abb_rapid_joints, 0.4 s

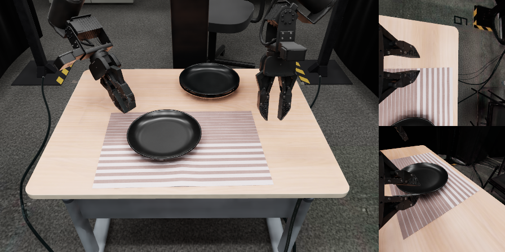R joints 13 -16 -7 -90 -75 52 -11, 357 -188 68, 48 48 -73, -37 -64 -67, 23. L joints -11 12 -7 -94 46 76 36, 439 212 103, 35 0 -94, 2 -100 0, 34. Camera 1074 -10 607, -76 0 -65, 1 100 0
T_ROB_R: MoveAbsJ [12.6,-15.7,-7.0,-90.5,-74.6,52.1,-11.3], vmax, fine, tool0;
T_ROB_R: g_MoveTo 23.1;
T_ROB_L: MoveAbsJ [-10.7,11.9,-7.0,-93.9,46.2,76.5,35.6], vmax, fine, tool0;
T_ROB_L: g_MoveTo 34.3;

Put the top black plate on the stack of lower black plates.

T_ROB_R: MoveAbsJ [9.9,-15.9,-2.9,-85.4,-73.0,48.1,-9.0], vmax, fine, tool0;
T_ROB_R: g_MoveTo 22.6;
T_ROB_L: g_MoveTo 33.8;
